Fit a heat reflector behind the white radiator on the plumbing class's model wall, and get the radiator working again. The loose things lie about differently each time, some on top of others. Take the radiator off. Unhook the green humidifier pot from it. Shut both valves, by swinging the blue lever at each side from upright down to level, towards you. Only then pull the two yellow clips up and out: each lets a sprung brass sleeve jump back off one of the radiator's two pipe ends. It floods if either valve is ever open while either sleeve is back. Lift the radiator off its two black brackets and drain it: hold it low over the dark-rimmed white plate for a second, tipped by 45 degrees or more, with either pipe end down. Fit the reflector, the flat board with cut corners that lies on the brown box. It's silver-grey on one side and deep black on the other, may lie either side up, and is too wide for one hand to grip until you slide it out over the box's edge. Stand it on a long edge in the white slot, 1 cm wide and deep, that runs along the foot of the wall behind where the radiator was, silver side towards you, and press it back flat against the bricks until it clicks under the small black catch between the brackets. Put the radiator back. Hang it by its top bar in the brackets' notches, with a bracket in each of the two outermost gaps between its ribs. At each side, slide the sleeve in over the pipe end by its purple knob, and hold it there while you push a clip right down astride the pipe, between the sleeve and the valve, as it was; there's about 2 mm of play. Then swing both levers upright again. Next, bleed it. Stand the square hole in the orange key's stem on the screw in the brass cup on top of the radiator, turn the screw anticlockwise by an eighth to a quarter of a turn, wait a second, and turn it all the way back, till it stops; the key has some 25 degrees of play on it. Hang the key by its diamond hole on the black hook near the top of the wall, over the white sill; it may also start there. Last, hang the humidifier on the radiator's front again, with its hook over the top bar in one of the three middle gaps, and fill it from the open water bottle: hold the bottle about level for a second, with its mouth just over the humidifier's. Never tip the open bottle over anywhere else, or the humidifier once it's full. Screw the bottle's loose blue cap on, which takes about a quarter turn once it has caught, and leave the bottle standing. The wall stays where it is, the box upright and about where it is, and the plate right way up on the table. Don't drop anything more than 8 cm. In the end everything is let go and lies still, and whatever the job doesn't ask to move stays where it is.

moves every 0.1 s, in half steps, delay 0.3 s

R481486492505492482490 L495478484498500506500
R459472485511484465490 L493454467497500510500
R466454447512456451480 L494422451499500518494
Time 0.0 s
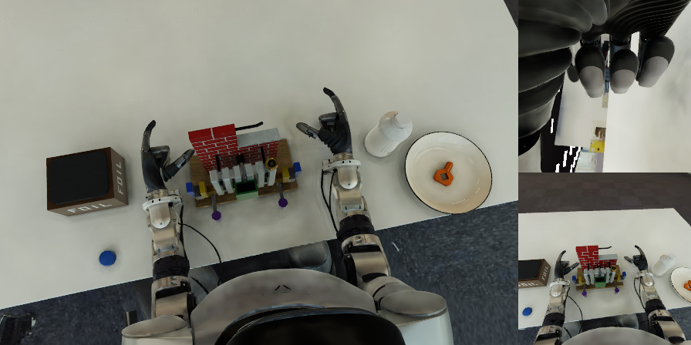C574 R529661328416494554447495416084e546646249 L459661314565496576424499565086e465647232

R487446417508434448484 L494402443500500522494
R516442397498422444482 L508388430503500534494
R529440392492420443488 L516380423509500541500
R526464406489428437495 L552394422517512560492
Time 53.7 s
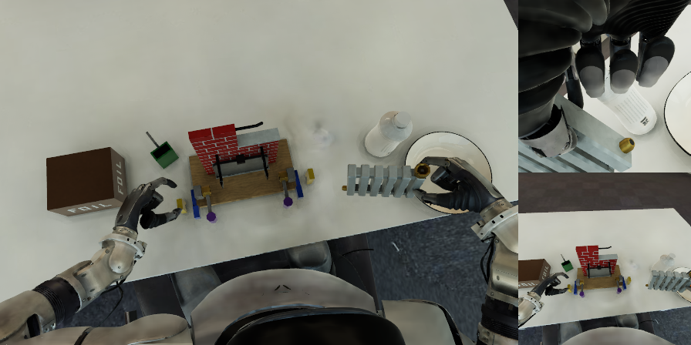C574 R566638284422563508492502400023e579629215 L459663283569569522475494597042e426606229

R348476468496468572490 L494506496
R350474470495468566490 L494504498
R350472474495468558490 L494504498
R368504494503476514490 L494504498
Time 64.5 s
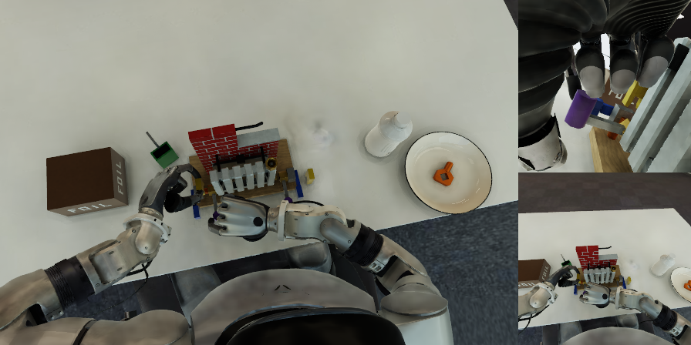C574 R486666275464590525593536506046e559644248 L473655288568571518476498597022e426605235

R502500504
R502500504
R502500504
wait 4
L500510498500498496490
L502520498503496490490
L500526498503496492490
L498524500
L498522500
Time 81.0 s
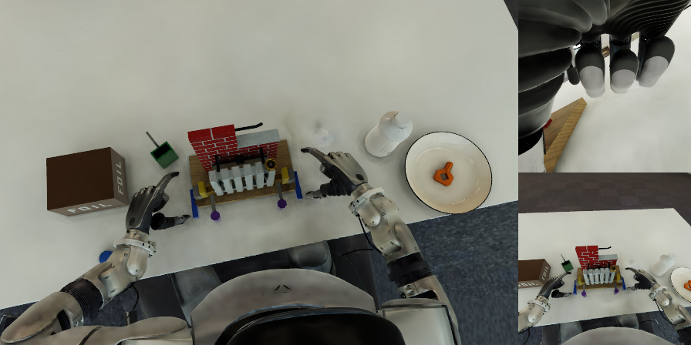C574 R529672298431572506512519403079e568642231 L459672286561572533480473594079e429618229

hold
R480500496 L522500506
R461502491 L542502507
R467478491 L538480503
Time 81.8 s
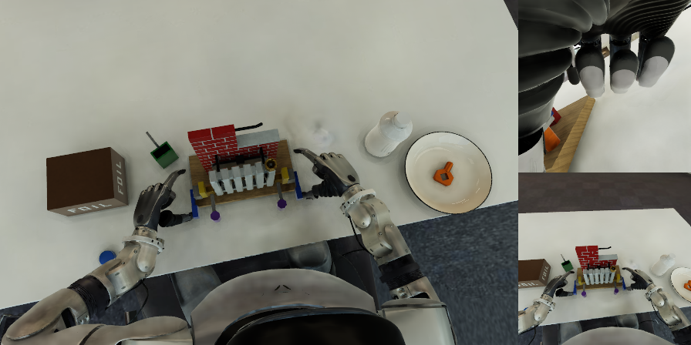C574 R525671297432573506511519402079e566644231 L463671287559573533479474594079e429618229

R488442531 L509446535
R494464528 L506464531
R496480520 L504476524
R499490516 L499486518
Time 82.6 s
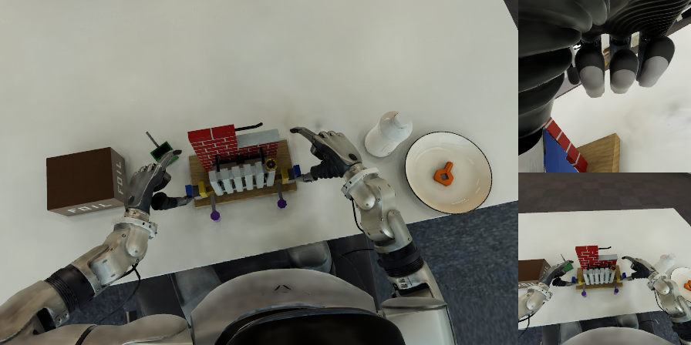C574 R523657303432573505513519403079e565644236 L464658293561572532479475595079e427610231

R502494506 L500494506
R502494506 L500494506
R502494506 L500494506
R502494506 L500496506
R502494504 L500494506
R502494504 L500496504
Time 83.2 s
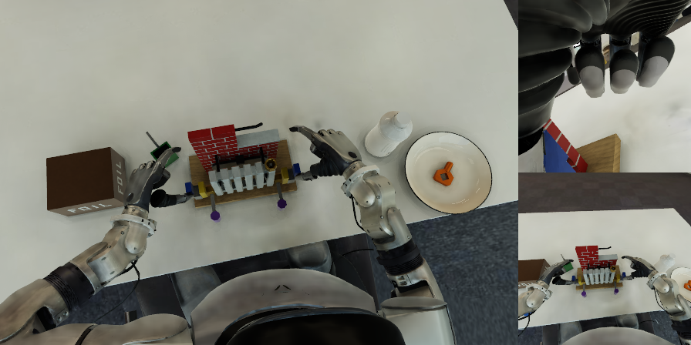C574 R522657303432573504513518403079e565644237 L463658294561572532479475595079e427610231

R502494504 L500496504
R502494504 L500496504
R502496504 L500496504
R502496504 L500496504
R502496504 L500496504
R502496504 L500496504
R500496504 L500496504
R519482489502504494500 L487480489
R538468475503506488500 L474466474502500502500
R559486440506510454496 L454486444495514514491
R565522413506514422500 L448522420486530523491
R589532413524508404490 L433546406483538533484
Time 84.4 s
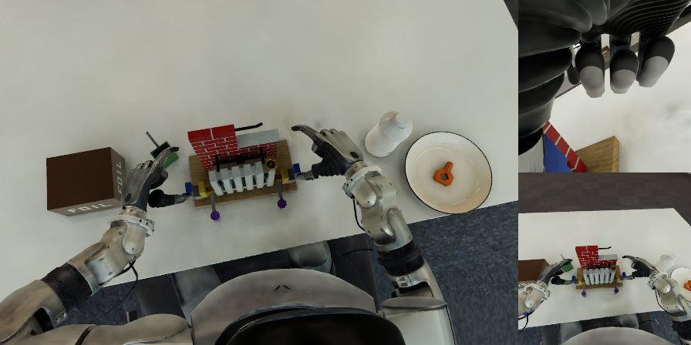C574 R524655303432573507511519402079e566643235 L461656293559573534479473594079e426608230

R606526426536496401491 L424554400483538535488
R626516454539478413488 L414554401481538537485
R632504478538466427492 L407554402479536538488
R641500499525462442490 L409554407477532536495
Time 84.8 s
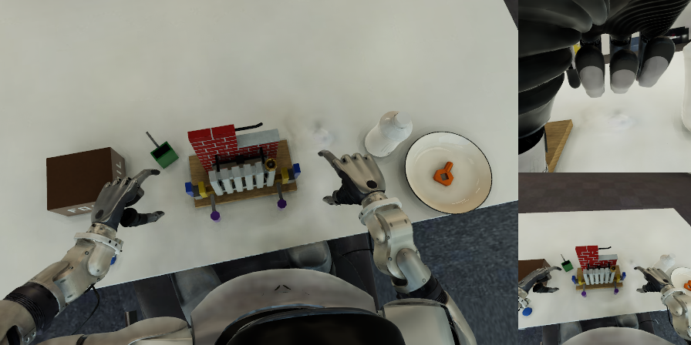C574 R539657290470594518513522403073e573637223 L450657282552582523496475597064e426599226

R642500509512464453492 L413552411475528536500
R645504520499468458500 L426546420476524530500
R647510522491472459500 L434540425478520526500
R645526524487474459500 L449532438480516521500
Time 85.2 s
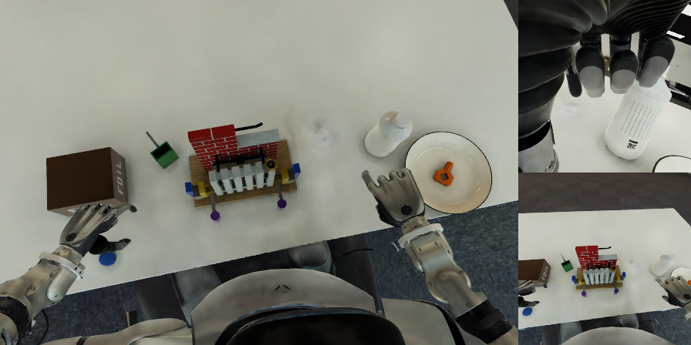C574 R562658286507593537543530415057e584619215 L435664269536593508521484596050e426598225

R639538523485472459500 L458524445483512517500
R620558509485472459500 L473516460487506511500
R607574494485474461500 L482512469490502505500
R585570485487478467500 L490510475490500503500
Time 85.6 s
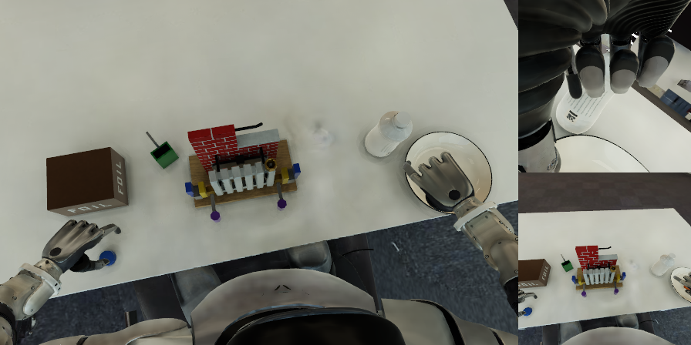C574 R584658294520588542566520427055e589610225 L426669261523597497534494594050e426601225

R570562479486482473500 L492508475490498503500
R550540474487492481500 L492508475490498503500
R536526475489500487500 L492508475490498503500
R528512478493504491500 L491506483494500502500
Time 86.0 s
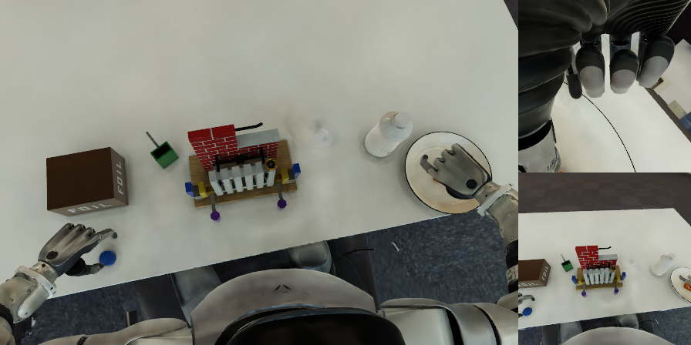C574 R597665300526583548581508442055e588615236 L424670259521598496536496593050e426601225

R523506484494506494500 L493504487
R521504488494506494500 L497502492
R521504488494506494500 L500500498
R517502491496506496500
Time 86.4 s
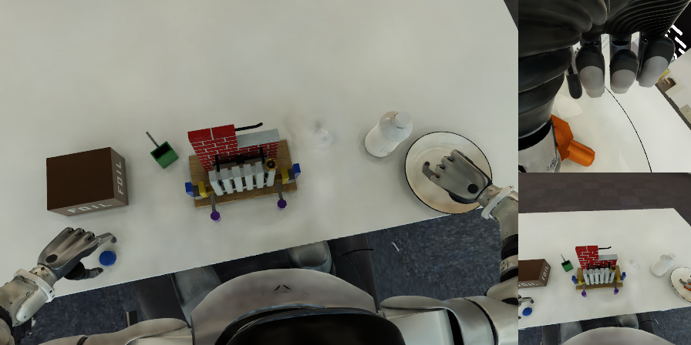C574 R599669298528583548584503446055e587617239 L423671257520598493536499593050e426601225

R513502493496504498500
R508500497
R504498498
hold
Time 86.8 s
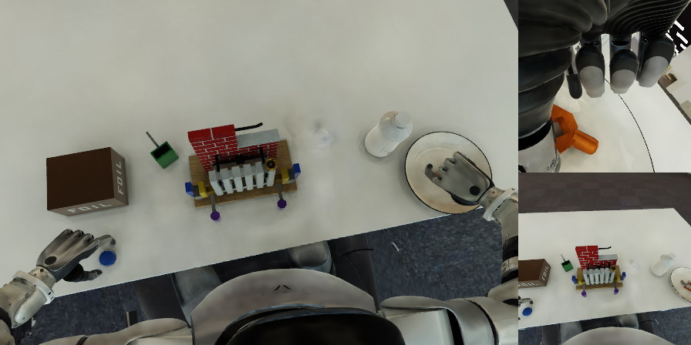C574 R601670297530584545583500444055e587617239 L423671256520598492536500593050e426601225

hold
hold
hold
R496506500498500498500 L500516500
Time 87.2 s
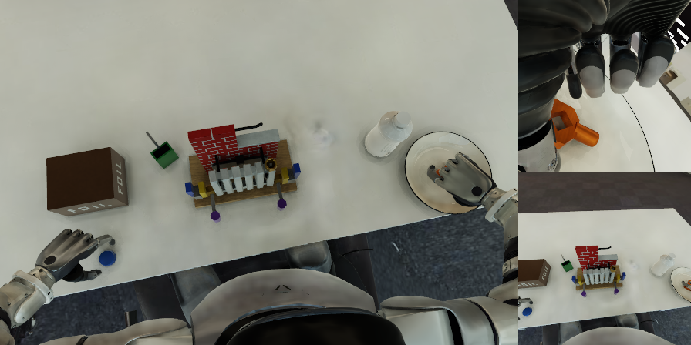C574 R602670296531584544582499443055e588617239 L423671256520598492536500593050e426602225

R494514498494502496500 L500530498
R496518498496502498492 L498532498498498502493
R496520498498500500492 L494528498498498502493
R498516498 L494520498
R500510498 L496516496
R500506498498500498478 L496508496500500502477
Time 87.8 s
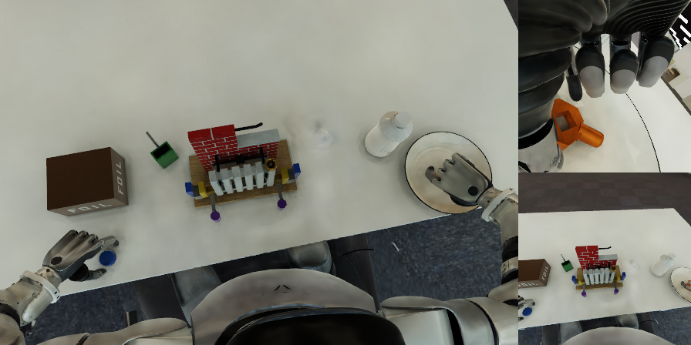C574 R601671296532584543582498443049e587617239 L423676256521598492536500593045e426606226

R498506498498500500478 L496506496498502502477
R498506500498500500492 L498504496498502502493
R498506498498500500492 L498504494498500502494
R498506498498500500492 L498504496498500502494
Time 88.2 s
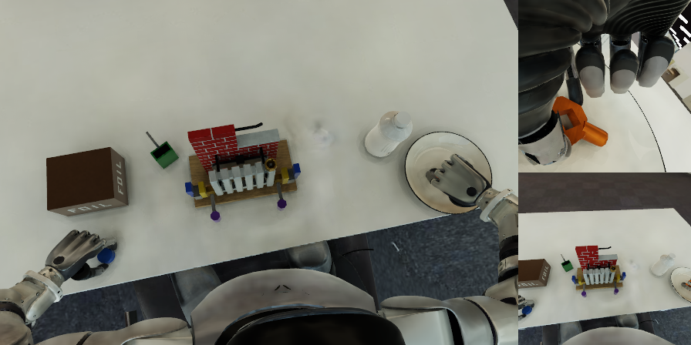C574 R602672296533584543582497443035e587618239 L423677257521598493536499593028e426608226

R498504498 L498504496498500502504
R500504498 L498504494
R498504498 L498504496
R498504498 L500504498
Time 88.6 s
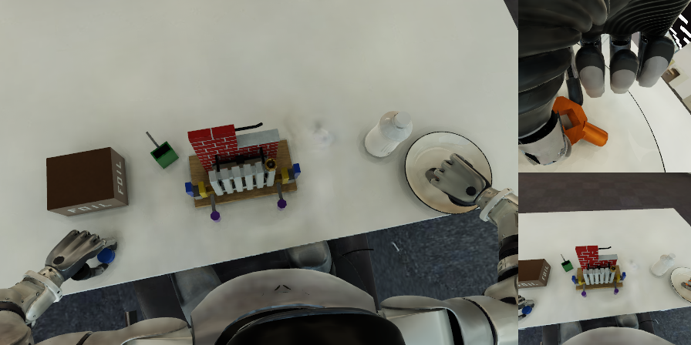C574 R601672296533584543582497443035e587618239 L423677257521598494536498593028e426608226

R496478498 L500488496
R496452498 L500474498
R458424501492508519490e520426479 L502468500
R424400516491516533490e515412483 L507466511504498494500
R391402513484520547490 L505476512504498496500
R373410512482520555490 L505484512504498496500
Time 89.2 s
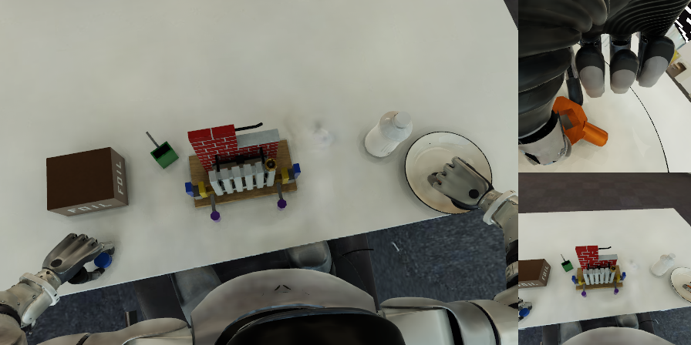C574 R602669294534586538581494442035e588614237 L422676254518598490537503593028e426606226

R368404520482520555490 L505490512506498496500
R368404520481522557490 L501490510506498496500
R366408519477522560490 L501490512506498496500
R364406525477520562490 L501490512506498496500
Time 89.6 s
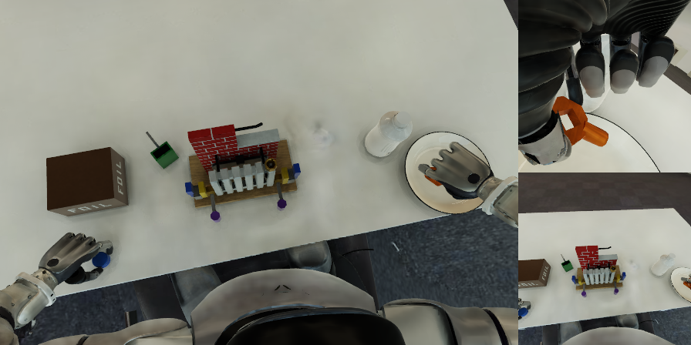C574 R586655293517596522573502431035e590599235 L423674254519598489537503593028e426603225

R361408527477520564490 L501492510
R366422517471522566490e475454536 L501494508
R368428516466524570490 L500496504
R368428518466524570490
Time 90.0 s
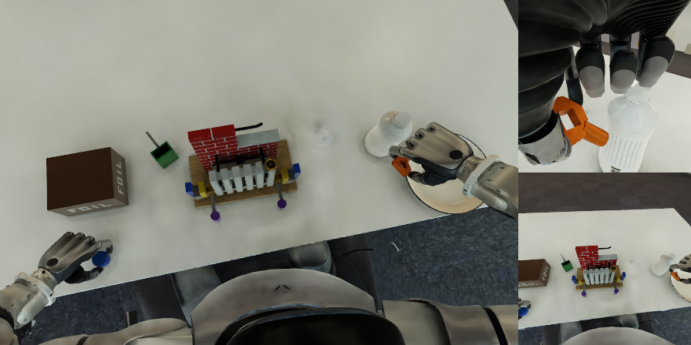C574 R565642295487599503561511421035e588589239 L423673255520598491536502593028e426603225

R370434516467524568490
R375442512465526563490e483498533
R381456509465528557490e494520528
R383462505468526550490
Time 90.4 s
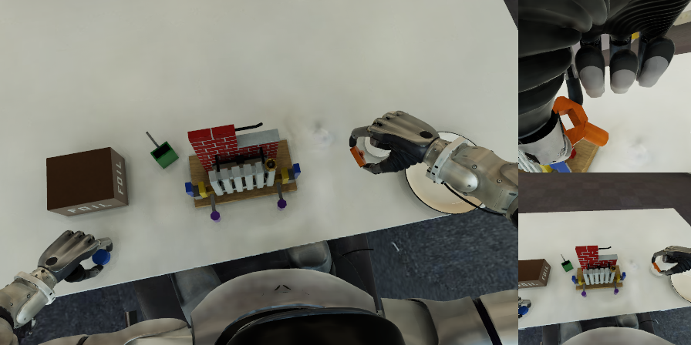C574 R543633296451586485545511411035e583582246 L423672256521598492536500593028e426603225

R396470502477522536490
R416464491486520529490
R450448502505514518490
R475450510513506509490e502510498
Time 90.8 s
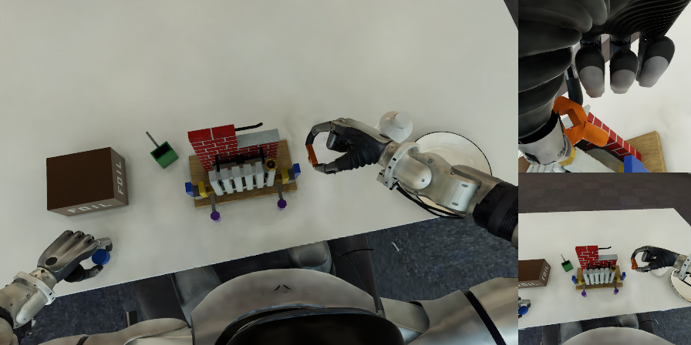C574 R523632294424560476527495404035e581586252 L423672256520598492536500593028e426603225

R493476509508502503490e502510498
R497480510508500501490
R495480508510498501490
R498488506508500501490
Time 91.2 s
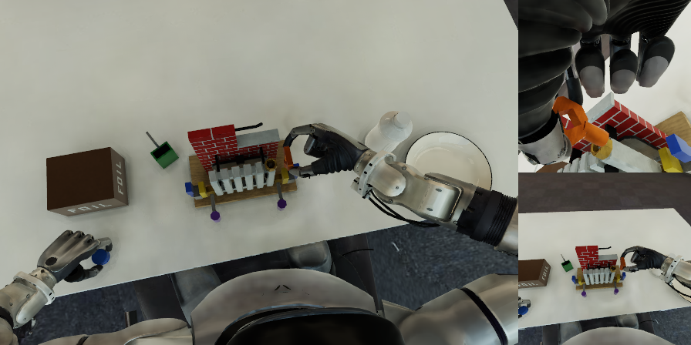C574 R515629293417551478519491402035e582593253 L423672256520598492536500593028e426603225

R500492504
R500492504
R500496502
hold
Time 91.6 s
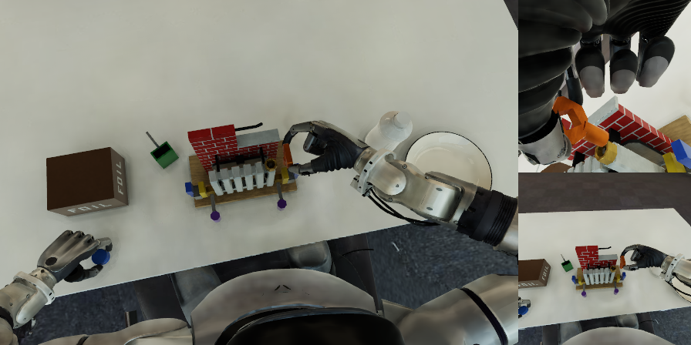C574 R515628293417552479520493402035e582593253 L423672256520598492536500593028e426603225

hold
hold
R502502500e500500500
R504502502500502498490e500498498
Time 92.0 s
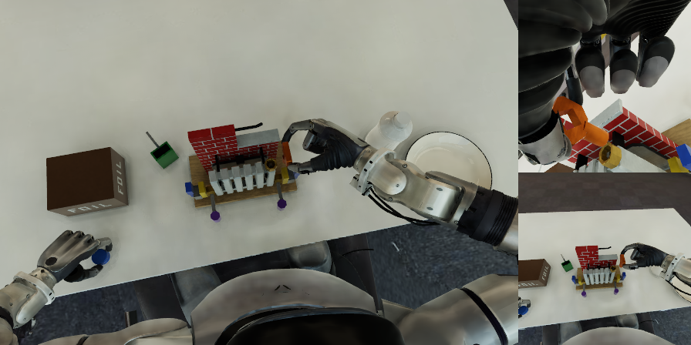C574 R515627294417552480520495402035e582593253 L423672256520598492536500593028e426603225

R508502503500502496490e500494498
R514504505500504494490e502490496
R518506505501504492490e502488494
R522506506501506490490e503488492
R525506508501508490490e503486490
R529508508501510488490e503486488
R535508511501512488490e505486486
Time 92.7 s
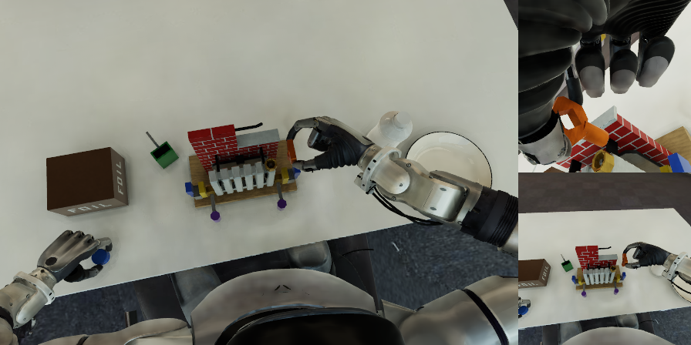C574 R517627295418555483518496402035e582591252 L423672256520598492536500593028e426603225

R539508511501514488490e505486482
R543504511501514490490e506486480
R545504512499516490490e506486478
R549506512499518492490e506490478
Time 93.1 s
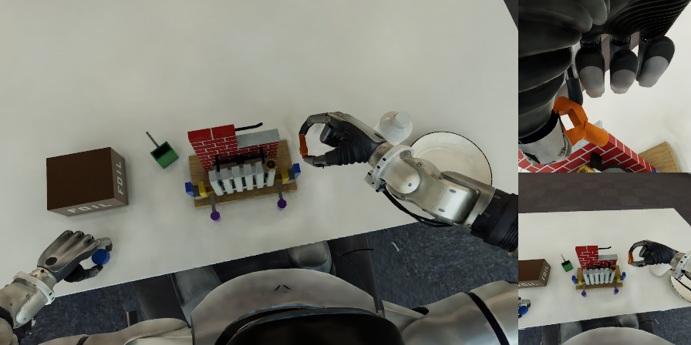C574 R522626297422561490512499401035e583589250 L423672256520598492536500593028e426603225

R549508510498520494490e508492477
R549506510498520496490e508496477
R549506510498522498490e508500477
R548506508496522502490e510504477
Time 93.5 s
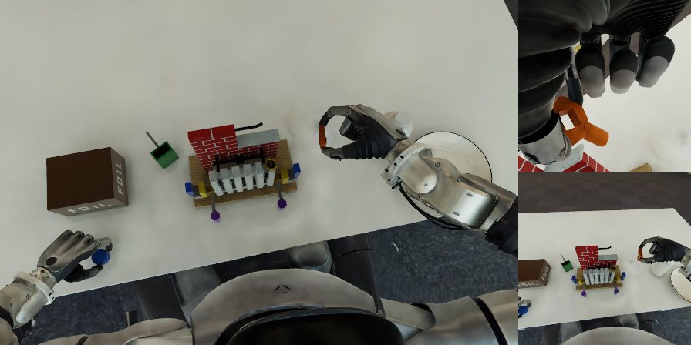C574 R531624300425566501502504400035e585586245 L423672256520598492536500593028e426603225

R544506507498520504490e510506479
R538504507498518506490e508510481
R532502507497516510490e507512483
R526500506499514512490e509516487
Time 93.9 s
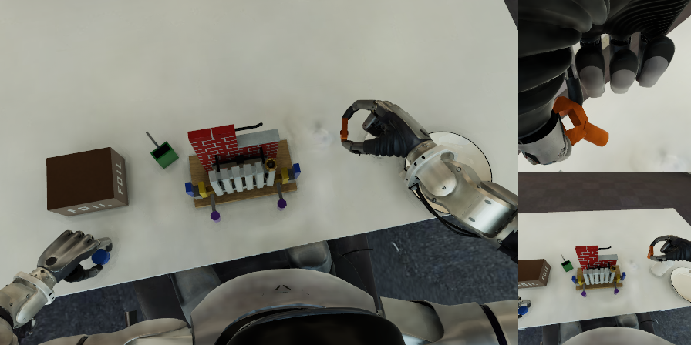C574 R538623302425565511490506401035e586587241 L423672256520598492536500593028e426603225

R515500507499512514490e509522491
R506502506499510516490e508528497
R500510504495508518490e510538501
R496524498488504519490e512548503
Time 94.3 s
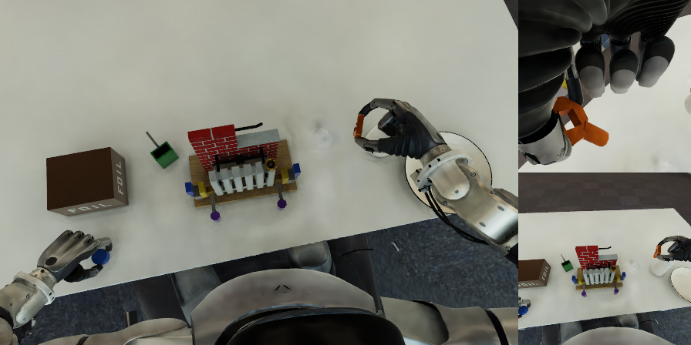C574 R543622302423561518481506402035e588589238 L423672256520598492536500593028e426603225

R489538493482500519490e511558507
R481546492479498516490e513566511
R471544492479494508490e504550522
R467542489482490503490e498518524
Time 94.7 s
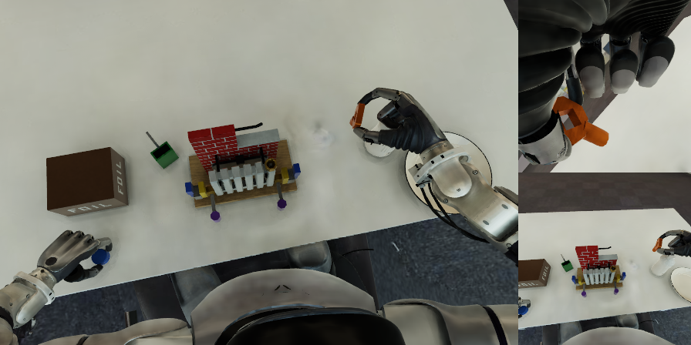C574 R541618304416549523479508403035e588591238 L423672256520598492536500593028e426603225

R459528489485486507490e496518528
R453522488487484507490e494514530
R451522486488482503490e491508531
R451522484488482501490e491504533
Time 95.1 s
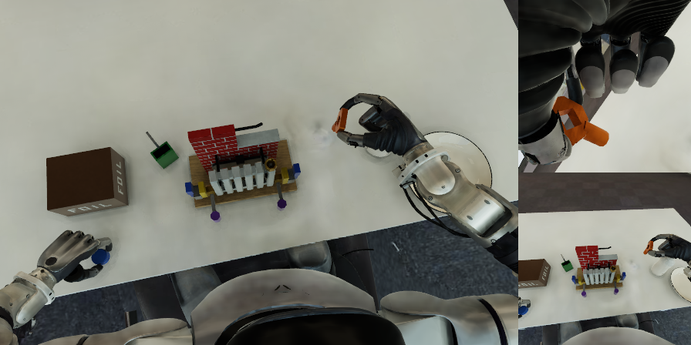C574 R534621304411542515484500401035e589600242 L423672256520598492536500593028e426603225

R453522480488482499490e489502531
R456522478490482497490e489500531
R458520479492482495490e488496531
R460518479492482493490e488492529
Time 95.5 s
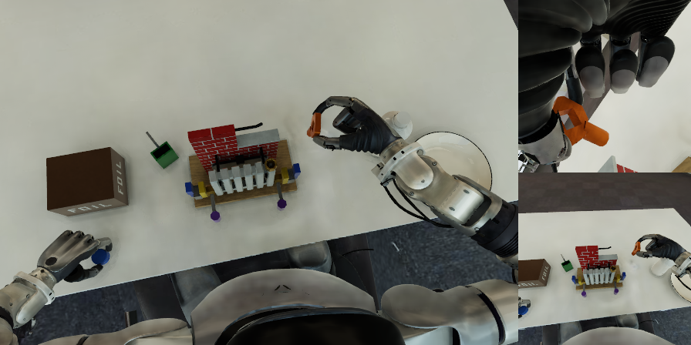C574 R524622302408540502496497400035e588602249 L423672256520598492536500593028e426603225

R466520479493484491490e488490527
R472520480493486491490e488488525
R475518482493486489490e488488521
R479518482495488490490e488488519
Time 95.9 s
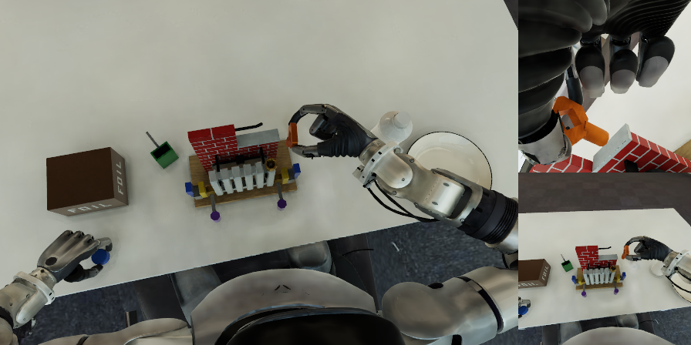C574 R516623299409541490509495400035e585602254 L423672256520598492536500593028e426603225

R483516485495490490490e491488515
R489516487495492492490e493488511
R493512489496494494490e493490509
R496510494498496496490e496492506
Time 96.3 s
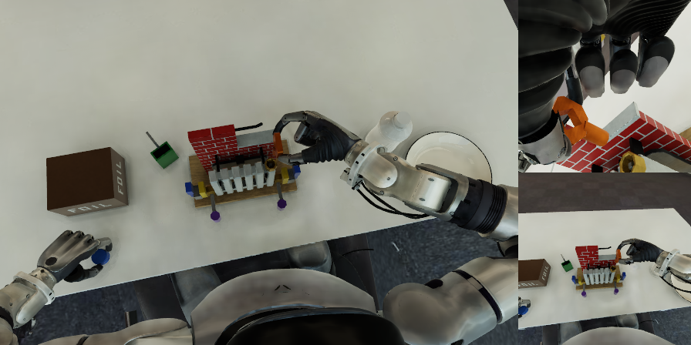C574 R511625296413546481517493402035e583600259 L423672256520598492536500593028e426603225

R498504496e498494504
Re500496502
hold
hold
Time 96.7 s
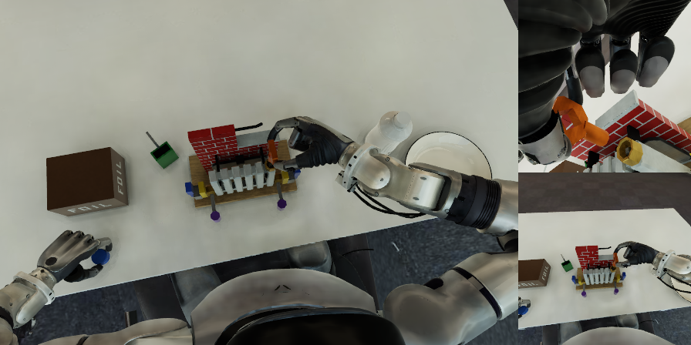C574 R509626294416549477521491403035e582598261 L423672256520598492536500593028e426603225

hold
hold
hold
hold
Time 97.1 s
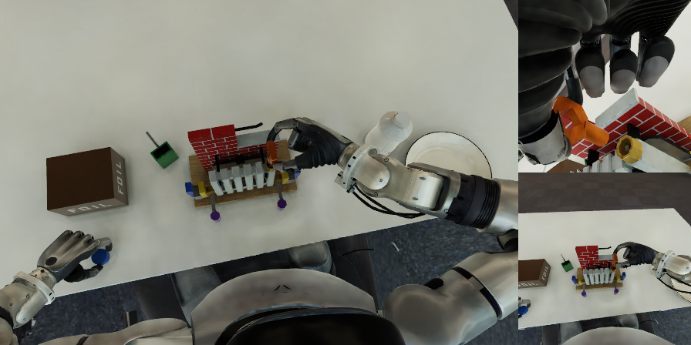C574 R509627294416549477522491403035e582598261 L423672256520598492536500593028e426603225

R502514500500502498490 L525492508497512490500
R502526500500504500490 L551486514494524479500
R502532500 L589478519490542469500
R500528500 L613472519489554463500
R500516502 L631468516495564465500
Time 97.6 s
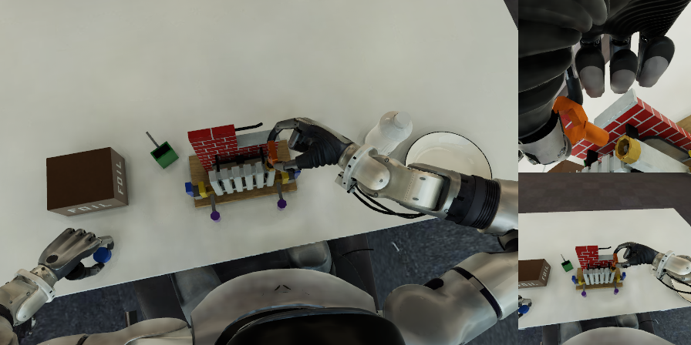C574 R509628294416549478520491403035e582598261 L425671257523597492539499592028e426603226

R500508502 L638468511502568472500
R498510502 L642470503513568483500
R496516500 L646472500523568492500
R498520500 L649478494530560500500
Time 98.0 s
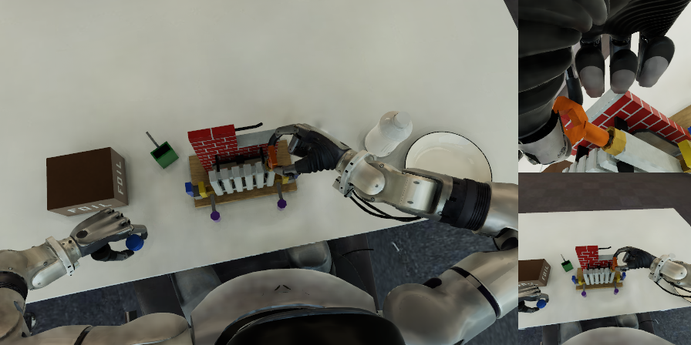C574 R509631294415548478520491402035e582601261 L444666262536591479565492575028e426605231

R498520502 L647482494534552505500
R498516500 L647490492531538511500
R498510500 L645498491529526514500
L624522500518506522500e529592518
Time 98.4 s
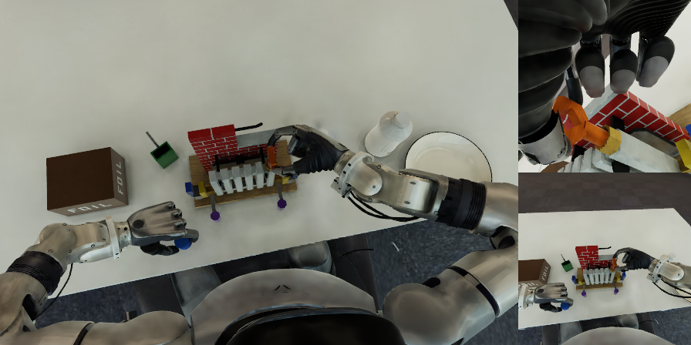C574 R509633294415548479520491402035e581602261 L468663262529593476588483544028e426606234

L604544510510492525500e545608520
L552556526502480528500
L513560535500476528500
L496554520497484518500
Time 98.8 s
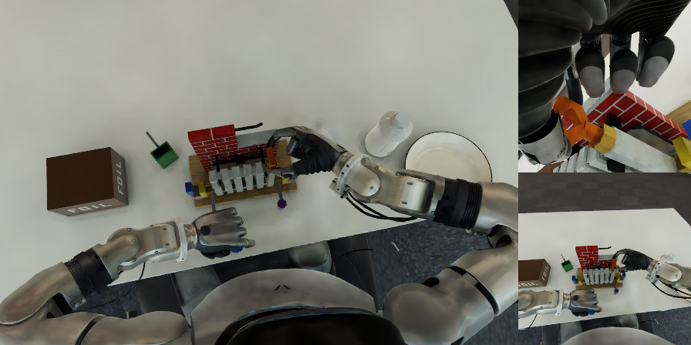C574 R509635294415548478520491402035e581602262 L491666260517597484595489530028e429616237

L501542510499494508500
L506522500
L510508499
L508504495500502498514
